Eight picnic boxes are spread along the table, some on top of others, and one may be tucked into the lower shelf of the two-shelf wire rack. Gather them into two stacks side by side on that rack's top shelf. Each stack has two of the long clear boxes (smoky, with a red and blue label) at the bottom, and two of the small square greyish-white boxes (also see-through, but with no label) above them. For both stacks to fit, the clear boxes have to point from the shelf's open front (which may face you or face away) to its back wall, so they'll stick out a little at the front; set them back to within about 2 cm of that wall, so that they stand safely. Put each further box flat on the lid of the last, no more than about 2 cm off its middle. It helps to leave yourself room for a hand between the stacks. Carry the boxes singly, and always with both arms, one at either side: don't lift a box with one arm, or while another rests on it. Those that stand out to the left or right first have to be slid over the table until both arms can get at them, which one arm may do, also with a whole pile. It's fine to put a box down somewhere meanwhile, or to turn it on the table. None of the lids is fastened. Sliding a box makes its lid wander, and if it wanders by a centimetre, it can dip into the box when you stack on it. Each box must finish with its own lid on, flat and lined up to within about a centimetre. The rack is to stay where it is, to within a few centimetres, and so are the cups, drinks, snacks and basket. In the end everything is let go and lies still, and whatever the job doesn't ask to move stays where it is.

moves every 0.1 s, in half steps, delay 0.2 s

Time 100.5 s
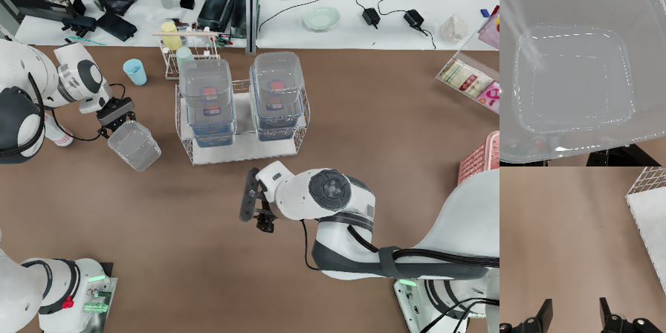C566 R499690297469593518516486598057e608565251 L383724367520590461433483427040e384586301

L553496439513502486500e469450448
L550496437513492486500e461450448
L547498438511488490500
L549500435508486493500
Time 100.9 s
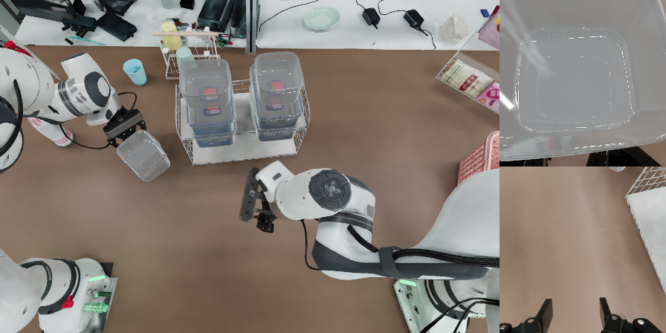C566 R499690297469593518516486598057e608565251 L394723358524591466427494432040e383579294

L556502438504486497500
L555502440503486499500
L554500442502486501500
L556500443502484501500
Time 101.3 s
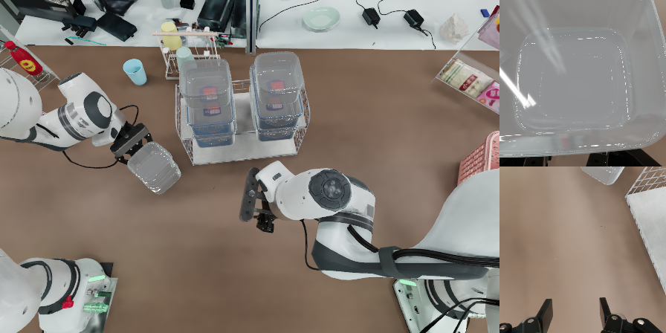C566 R499690297469593518516486598057e608565251 L404723345531591473434500424040e379572285

L560500444502484501500
L561500447502486501500
L562500448500486500500
L562500450500484500500
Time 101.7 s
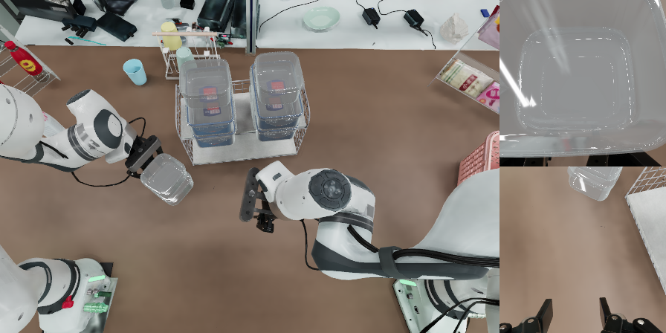C566 R499690297469593518516486598057e608565251 L416723334533591477443500418040e379569278

L563500452503484499500
L564500453502486501500
L566500454502486501500
L566500458500486500500
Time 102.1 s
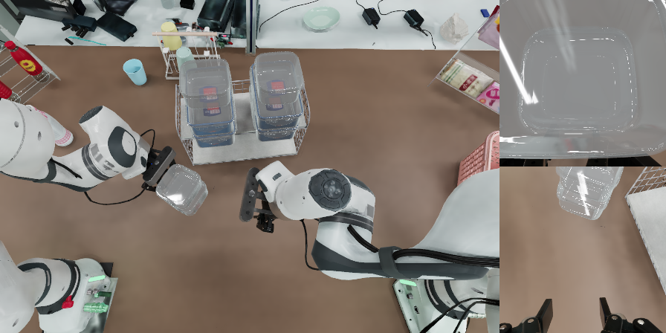C566 R499690297469593518516486598057e608565251 L430723324536591480453500412040e381568273

L566500458503484499500
L567500461502484501500
L568502464502486501500
L571502467500486500500
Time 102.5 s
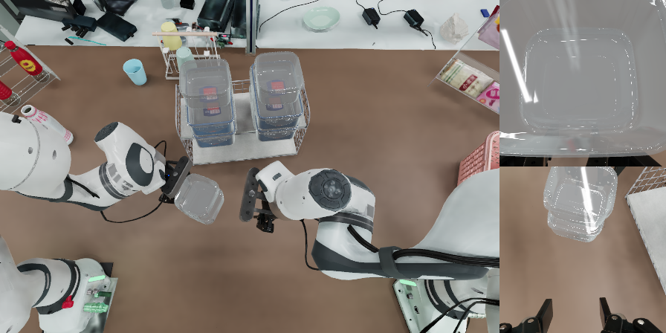C566 R499690297469593518516486598057e608565251 L444722315538591485463500407040e385568269

L560504476500486500500
L552502478502490501500
L538502485502492501500
L529502490500494500500
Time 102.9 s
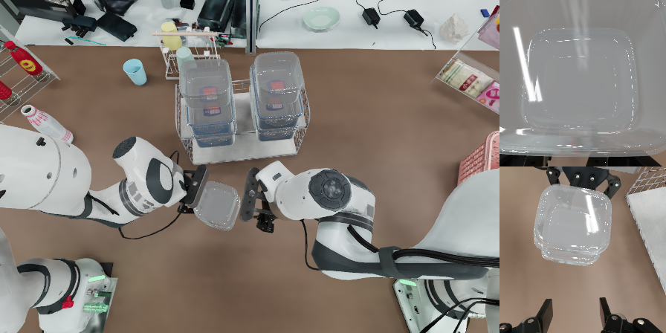C566 R499690297469593518516486598057e608565251 L457723308539591488472500404040e390569267

L496502500
L466502511
R496522505 L458484509506498501500
R492544507 L471464501510494502500
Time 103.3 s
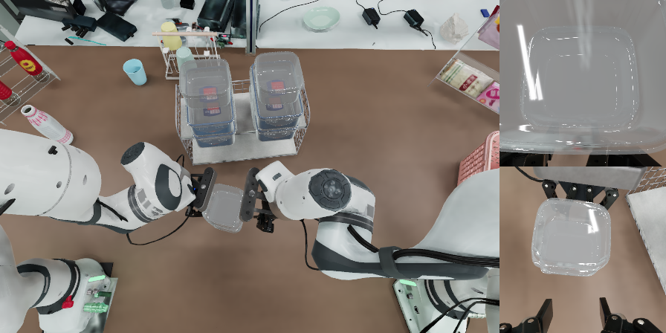C566 R499690297469593518516486598057e608565252 L460723307539591490475500403040e391570266

R483570512 L489444490516492503511
R480576515 L493442488517490506511
R480560515 L495448491515490505514
R483544512 L494456493513492506506
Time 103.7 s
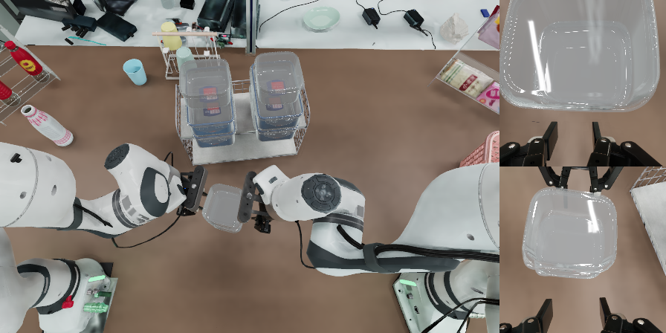C566 R497701298469593518516487598057e601567255 L456715308538592499480507402047e384566261

R491516505 L495480497507496503505
R497504501 L496494498
L498504499
hold
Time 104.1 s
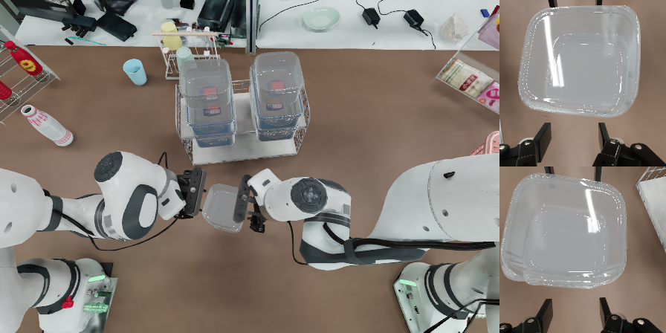C566 R495709300469593518516487598057e592571259 L456708307536593507484514402057e376563255

hold
hold
hold
hold
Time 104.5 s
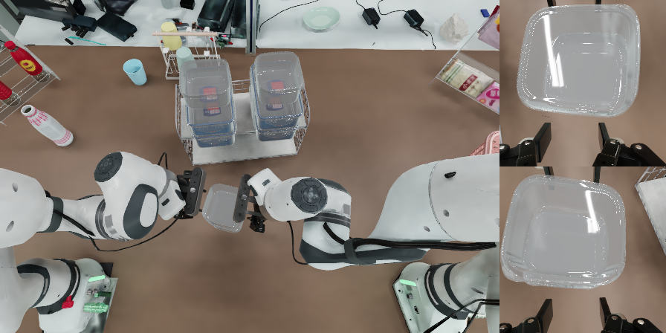C566 R495708300469593518516486598057e593571259 L456708307536593507484514402057e377564255

R493500492502506501500 L503500499500508500500
R485500486502514501500 L507500499500514500500
R480500482500516500500 L511500501500514500500
R481502489500514500500 L510500502500512500500
R484502501500506500500 L512500499500508500500
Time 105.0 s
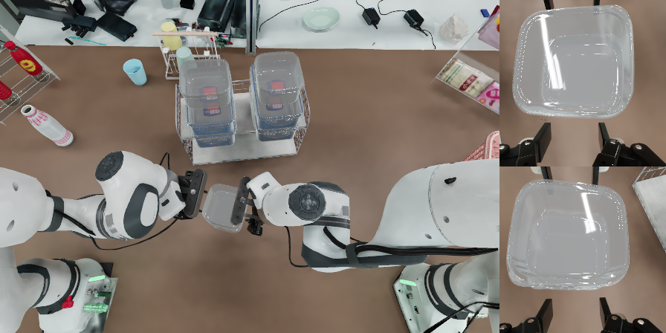C566 R493708298469593520522486597057e592571257 L456708306536593506478514403057e377564255

R483502503 L514500498
R481502507 L517500497
R480502506 L519502493
R480504504 L520500496
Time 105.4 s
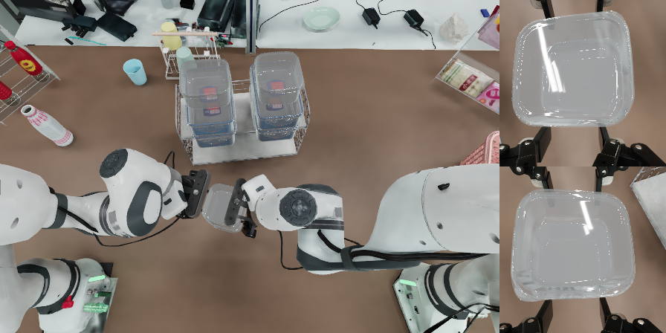C566 R490708298470593522526486596057e590572256 L459708306537593504474515405057e378564256

R477500507 L520500494
R478494505 L520492494
R477488502 L520488492
R477468502 L520466492
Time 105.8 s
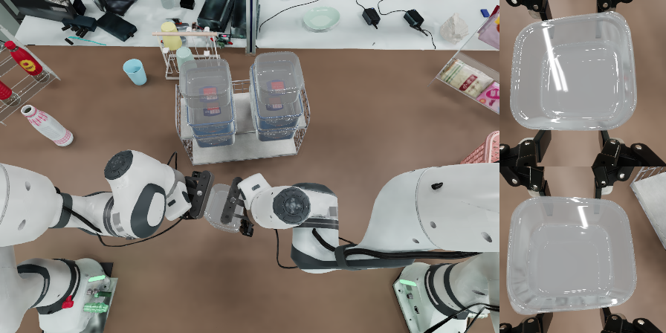C566 R489709298472594521526486595057e589573257 L460709306536593505474515404057e379564256

R476448504 L519446493
R476406513502494505500 L516404499497498496500
R475380519502490505500 L516378503496494498500
R474358527500488504500 L514358509498490499500
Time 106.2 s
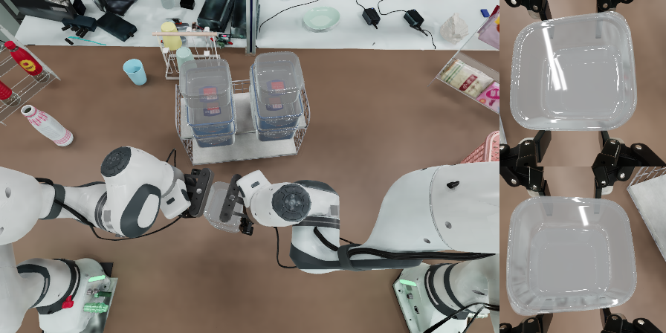C566 R489703299473594521526486596057e593571256 L460703306536593505475515404057e373563253

R473358529500486504500 L513356510498490499500
R472360531499486506500 L512360512500488500500
R472362531499486506500 L514358513500488500500
R471360528500486504500 L514358513500488500500
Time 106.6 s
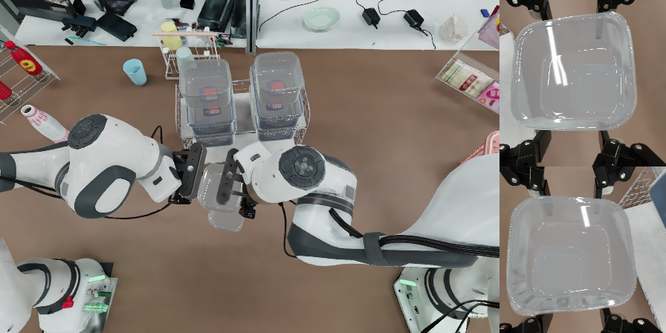C566 R489676305471594519519486597057e606565252 L460676310536593507482514403057e355563239

R470360530500486504500 L513358515501490498500
R470362530500484504500 L513360515501488498500
R471362528499484506500 L513360515501488498500
R469364532499486506500 L513362519501488498500
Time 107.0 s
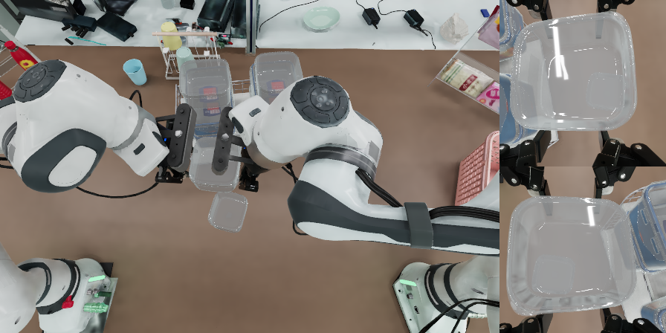C566 R488648312470594517510486598057e614564250 L459648314534593510491514401057e348565229

R469366538499486506500 L511364528499488497500
R465384565498484504500 L509382555499488497500
R462402588498484504500 L506400580498488499500
R458440617498486504500 L503438610500490500500
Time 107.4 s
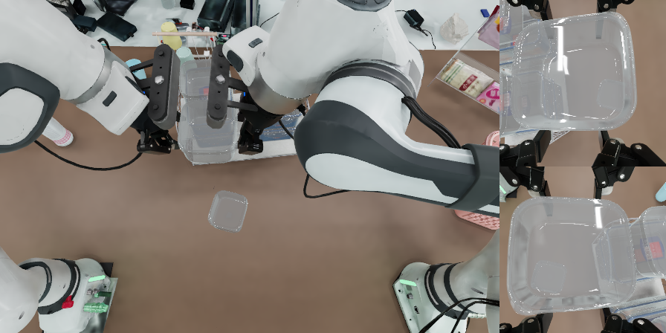C566 R487621320467593514500486599057e613564252 L458621320534593514501514401057e349566228

R457462623498488504500 L501460620501492498500
R457486623498490504500 L500484622501494498500
R457494619500492504500 L501492620499494497500
R462514588500494504500 L505512591
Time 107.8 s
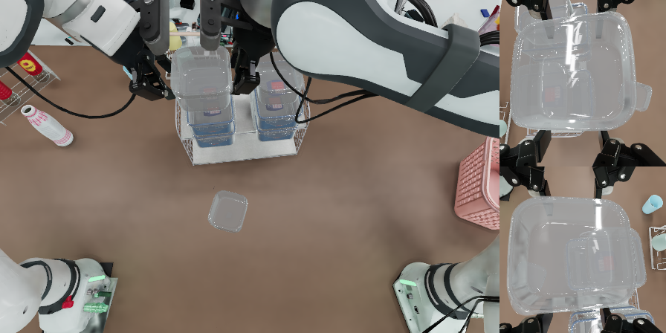C566 R484610345467594511493486599057e599570263 L455610342532593516508514401057e357563239

R465530563500494504500 L508530568501498498500
R470538526498494504500 L512538530
R472536507499496506500 L515534514
R474518494499498506500 L517516501
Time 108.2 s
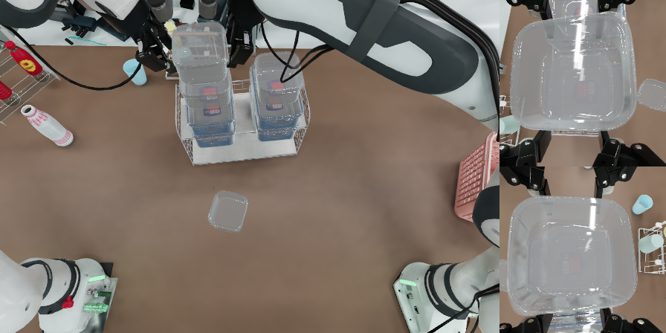C566 R482614363468594510489486598057e587580275 L453614360531594516511513402057e364562249

R473504492501498507500 L518502500
R476494491499498506500 L519492498
R474496490499498506500 L517494497
R474498490499498506500 L517496497
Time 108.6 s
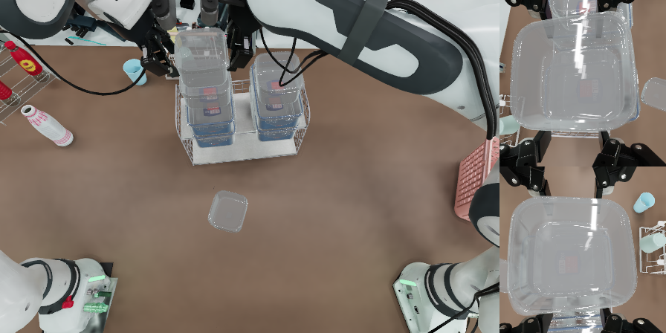C566 R482618365467594509489486598057e587580276 L453618361531594517511514402057e364562250

R474498490499498506500 L517496497
R474498490499498506500 L517496497
R474498490499498506500 L517496497
R474498490499498506500 L517496497
R476498491499498506500 L517496497
R476498491499498506500 L517494497
R476498491499498506500 L516494499
R475498492499498506500 L516494499
R472506489499498506500 L515504496
R469514485499498506500 L512512493
R470518488499498506500 L513516495
R474514490501498507500 L517512497
R476512491502498505500 L518508500
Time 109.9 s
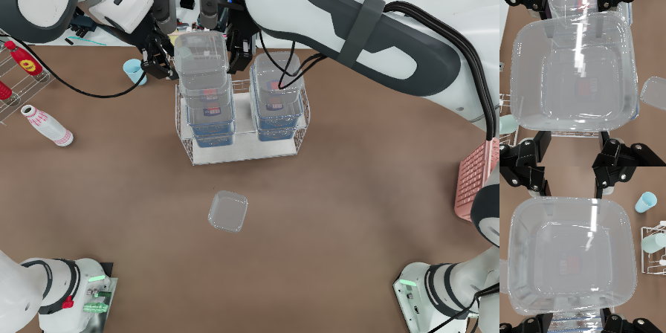C566 R481620364467594509489487599057e587580276 L452620360530594516511514402057e364562250

R476512491 L519510498
R484506492 L510504498
R494500495499498506500 L501498498
R501498494499498506500 L491496496
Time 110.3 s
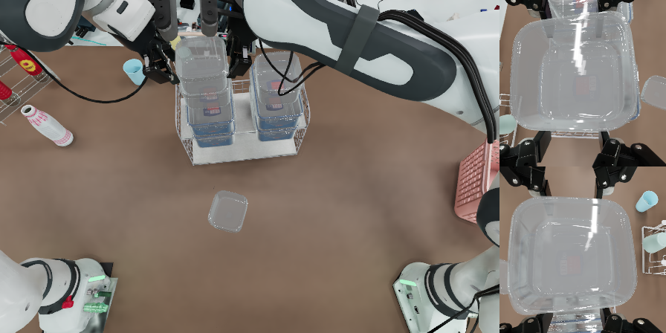C566 R481623364467594510489486598057e588579275 L452623360530594517511514402057e363562249

R508500497 L484498497
R514474498 L478472494
R519446498 L477446491
R529418481500506500500 L474416475500502500500
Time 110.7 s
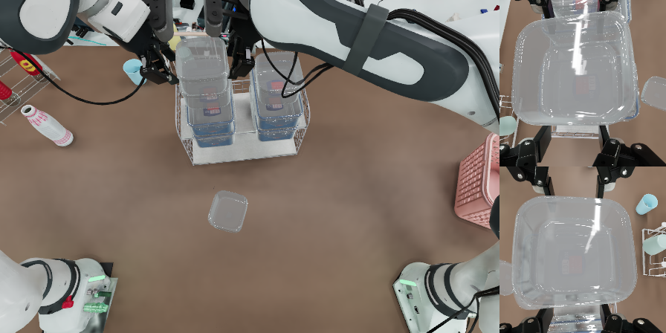C566 R483622363465593509489486598057e591577273 L451622360532593517511514402057e362562247

R538418467498512499500 L469410463499504502500
R536482438500518500500 L478466425499512502500
R521524450500514500500 L488504446499510502500
R520572434503518499500 L499542428500514500500
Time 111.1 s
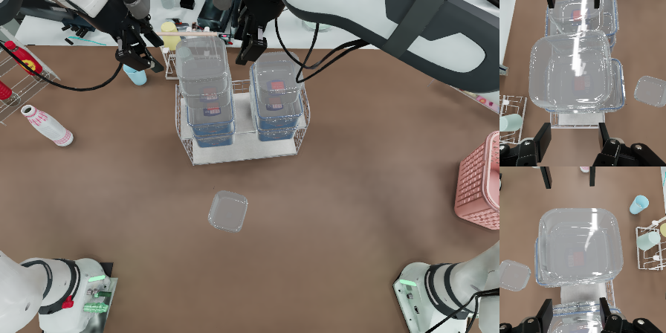C566 R489607358465593511495487599057e596573269 L447607353533593516508514401057e359562243

R521584428500518500500 L498562430501516498500
R527600406502514501500 L496590410498516499500
R520610416501510503500 L492612432501512498500
R517612426502510501500 L497616445502512501500
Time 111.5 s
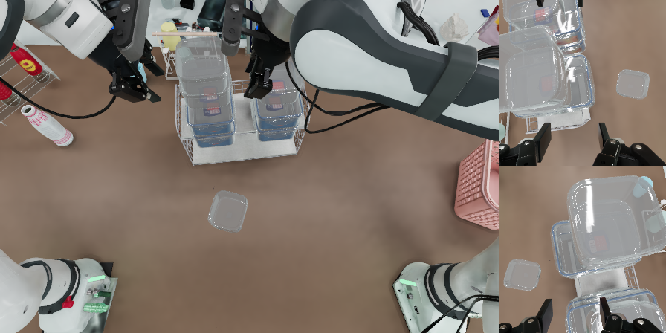C566 R493620343468594514506487599057e607566258 L447616338534593511497513401057e353564234

R516610425502508501500 L498618453503510499500
R515608423504508502500 L498618453501508498500
R516606424502508501500 L496618456501508498500
R516608425502508501500 L499618455501510498500
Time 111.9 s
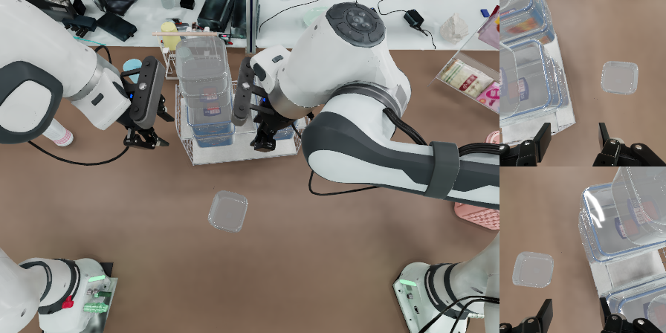C566 R497643326469593517513487598057e616563251 L447641326535593509488514402057e348566228

R514606425502508501500 L501616456503510499500
R515608423501508503500 L500618458500508500500
R515606423502510501500 L502620459500508500500
R515606427502510501500 L503618457501510498500
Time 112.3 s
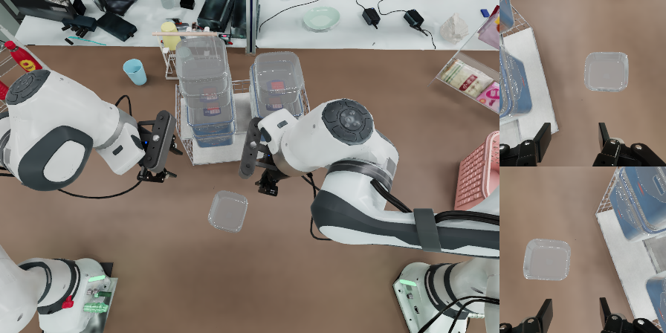C566 R501666310470594518518487597057e618563248 L446665316536593506481514403057e347566229

R509608435502508501500 L506614463501508498500
R503610446501506503500 L510610469501506498500
R492598470 L518594486
R485586486 L520582492
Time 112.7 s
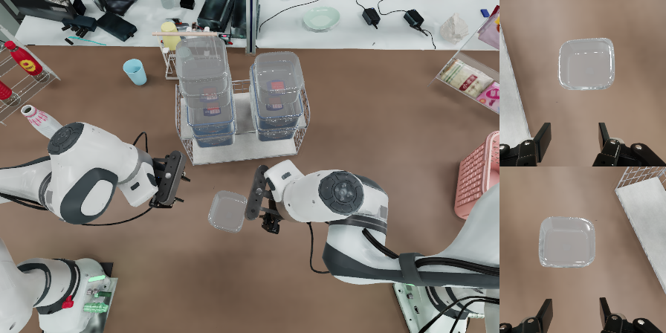C566 R504688295471594520524487596057e613564249 L447689308536593504475514404057e353563239

R482562505502502501500 L519554498
R483548507 L517542501
R488520506 L509518504
R493506501 L504506502
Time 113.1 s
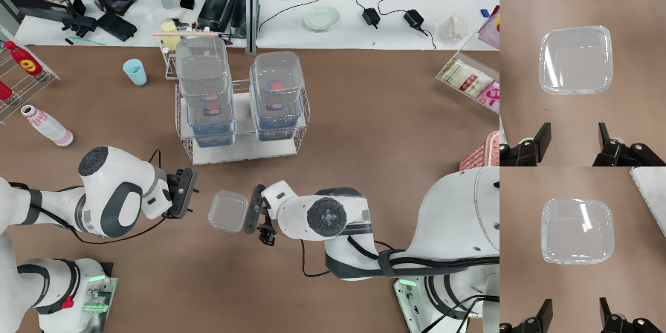C566 R502705292471593521526486596057e602567255 L450705305536593504475514404057e368562252

L500496500
hold
hold
hold
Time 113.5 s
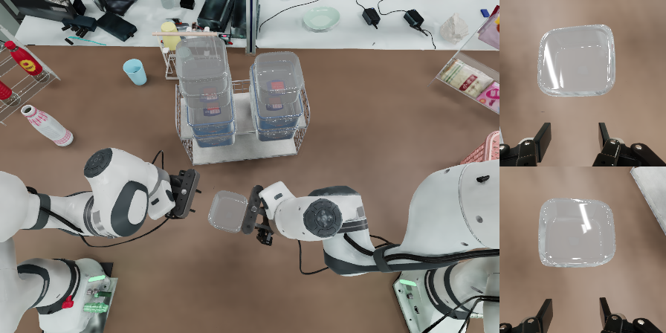C566 R501706292471593522526486596057e598569257 L451707306537593504475514404057e373563255

R488524506 L511522501
R479548512 L520546501
R467572518 L534572503
R463574522 L539576505
R468558516 L535560506
R474544512 L527546504
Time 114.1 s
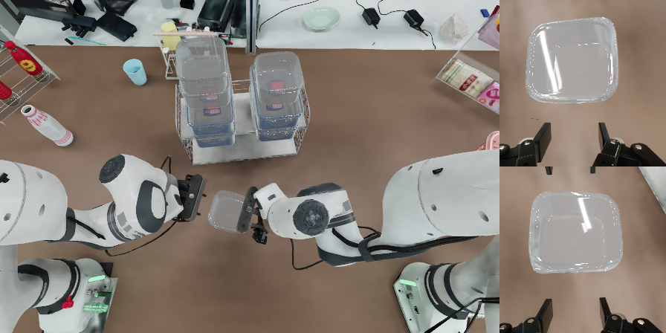C566 R497717295471593521526486596057e590573261 L455717305536593504475514404057e385566258

R480520508 L520520501
R481506507 L517506497
R481498507 L518498495
R482500505 L518500495
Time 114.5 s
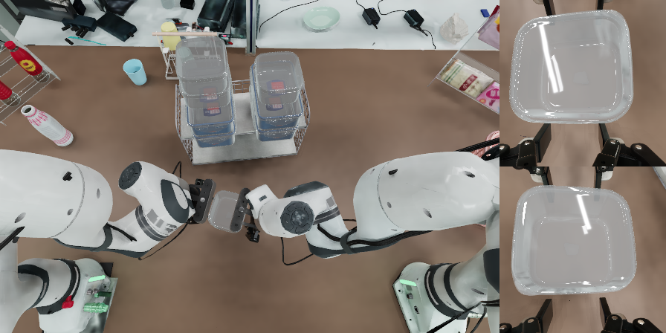C566 R493724297471593522526486596057e581579264 L460724306537593504475514404057e397571262

R481502507 L520502496
R478500505 L522502495
R479494503 L522496495
R479488503 L521490492
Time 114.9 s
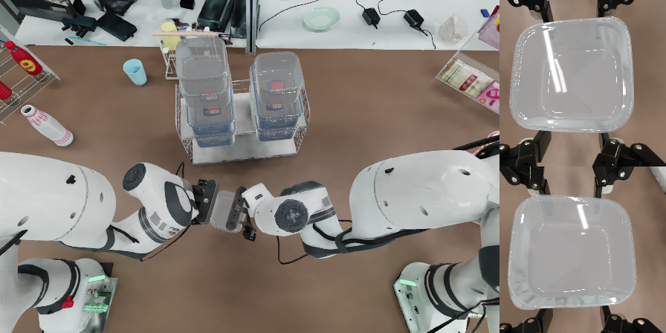C566 R491725298472593522526486595057e580580265 L462724306536593505475514404057e398571262

R479476503 L521478492
R481464502 L521466492
R483448503 L526450492
R485442504 L526446492
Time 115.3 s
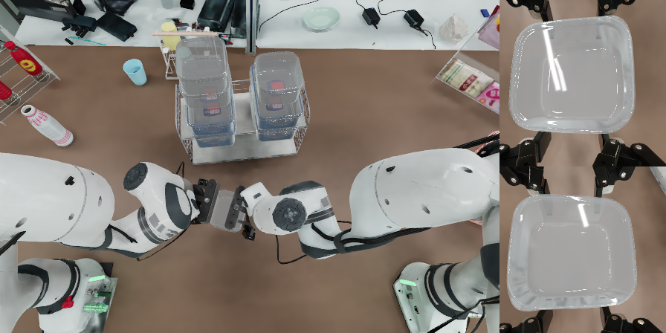C566 R491723298473594522526485595057e581579265 L462723306535594505475515404057e396571261

R488436507500496504500 L529438496
R490434511500494504500 L530436497497500496500
R494430513499494506500 L534432498496498498500
R494430513499494506500 L536432499496496498500
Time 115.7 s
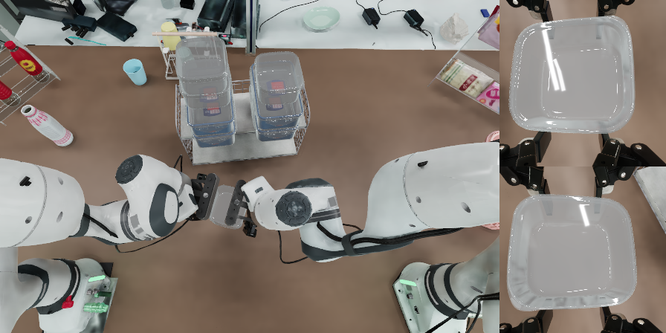C566 R492713299473594522525485596057e589574264 L463713307535593506476515404057e387566258

R495426515500492504500 L537428502
R496420518500492504500 L536424504499496497500
R497410521500492504500 L539412505501494498500
R499404520499490506500 L541406506501494498500
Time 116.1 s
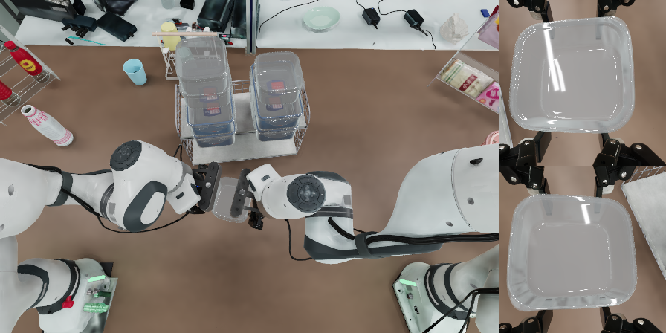C566 R495701302472594521522485596057e599569259 L466700309536593506479514403057e375563256

R502392523499490506500 L544394510500494500500
R504386524499490506500 L546388511498494499500
R506378525500490504500 L549380512501492498500
R507374528500488504500 L549378514501492498500
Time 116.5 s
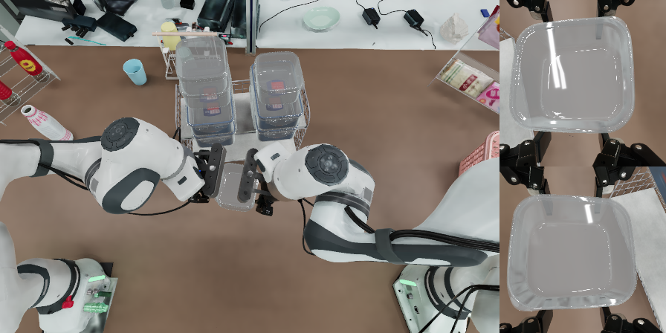C566 R500682307471594519517486598057e610564250 L471682312535593507484514402057e364562252

R506372529499488506500 L550374517501492498500
R507372528499488506500 L550374515501492498500
R508374526500488504500 L551376513501492498500
R507376523500488504500e519502478 L551376513501492498500
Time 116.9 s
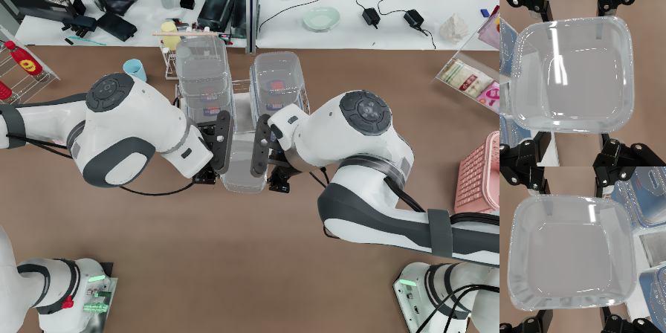C566 R506658314469594517510486598057e621563241 L477657316534593510491514401057e359562247

R508376526500488504500e510502485 L550376517499492497500
R509378528500488504500 L552378520499490497500
R512386541498488504500 L555388533499490497500
R511392552498488504500 L555394546501492498500
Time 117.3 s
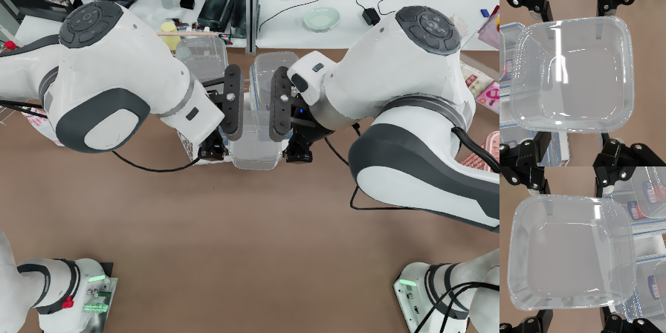C566 R513633320468594515503485599057e627563236 L483632321534593512498514401057e360562247

R511414579498488504500 L556416573501492498500
R508432595498488504500 L553434589499492497500
R506462614498490504500 L550462608499492497500
R502476616498490504500 L548476614499494497500
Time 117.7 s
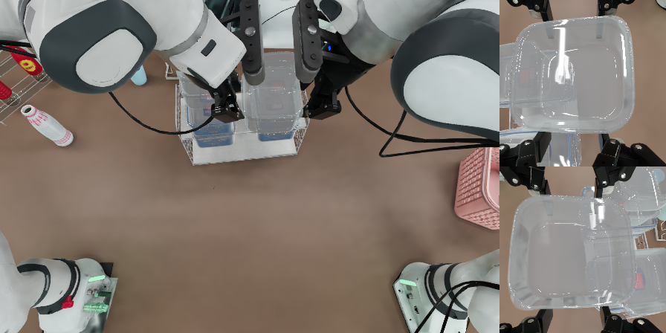C566 R520613334467594512496486599057e625563241 L490613332532593515505514401057e370563254

R499492608498492504500 L543492609499496497500
R499496599498492504500 L542496602500496496500
R492514572500494504500 L535516574
R488532549500494504500 L532532553
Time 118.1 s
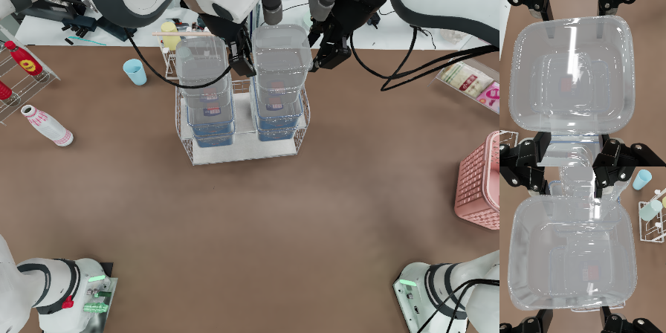C566 R525610359467594510491486599057e617564255 L495610355531594517510514402057e383567266

R482540518 L526538525
R480534506 L523532511
R477514493 L521514499
R476502491 L519502498
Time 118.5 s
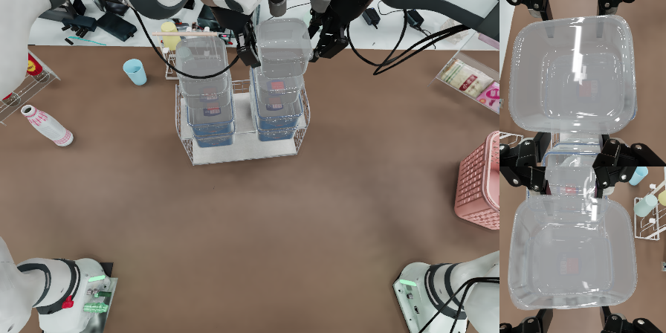C566 R527617369467594510489486598057e614565262 L497617365530594517511514402057e389571273

R476494491 L519494498
R477496491 L521496499
R477498491 L521498499
R477498491 L521496499
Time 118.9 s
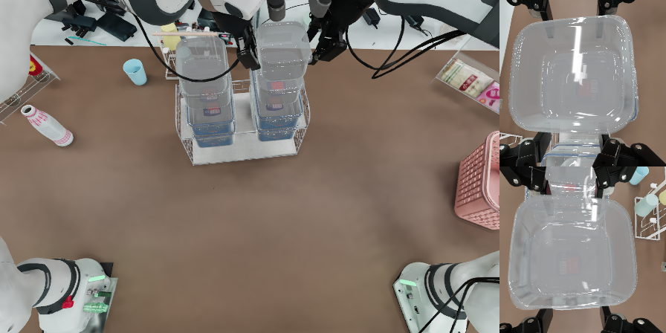C566 R527618369466594510489486598057e614565262 L497618365531594517511514402057e389570272

R477498491 L521496499
R477498491 L521496499
R477498491 L521498499
R477498491 L521498499
R477498491 L521496499
R477496491 L521496499
R477496491 L521496499
R475506492 L518506500
R474514494 L518514500
R474518494 L518518500
R477514493 L520514501
R475510492 L521510499
R477510491 L521510499
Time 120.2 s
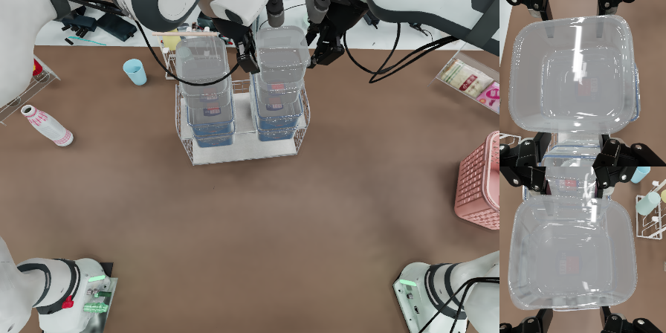C566 R527621369467594510489486598057e614565262 L497621366531594517511514402057e389570272

R486504493 L511504496
R494498493 L502498496
R503498495 L494498495
R512500499 L488500497
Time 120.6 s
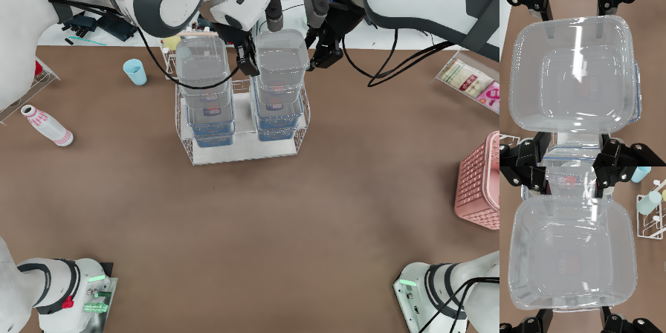C566 R527623369466594510489486598057e614565261 L497623365531593517511514402057e388570272

R518474500 L483474494
R519446498 L482446491
R528416493 L471418486
R540410495 L462412486
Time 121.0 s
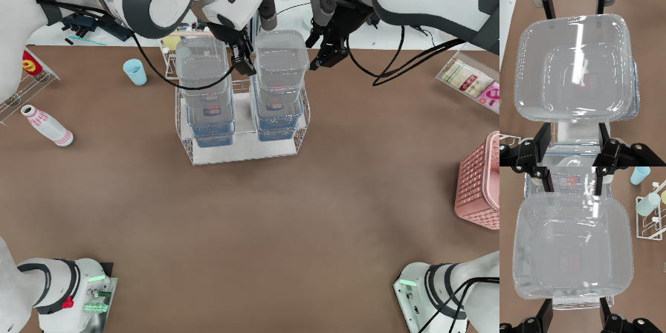C566 R529620368465593510489485598057e616565260 L495620365533593517511514402057e386568270

R553426501 L451428488
R557444501 L443446489
R549468504 L451468490
R539476503 L461476493
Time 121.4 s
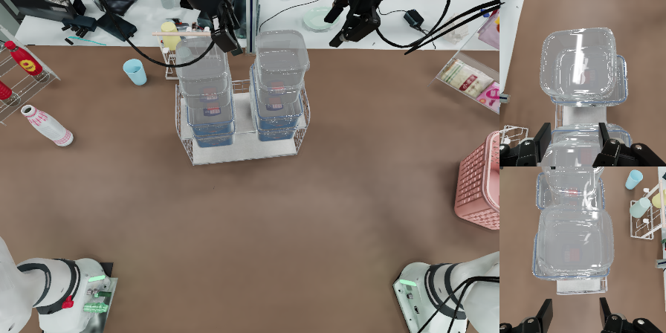C566 R538603368464593510489486598057e618564258 L486603362533593517511514402057e381566267

R517488501 L485492495
R504496500 L496500498
L503504499
hold
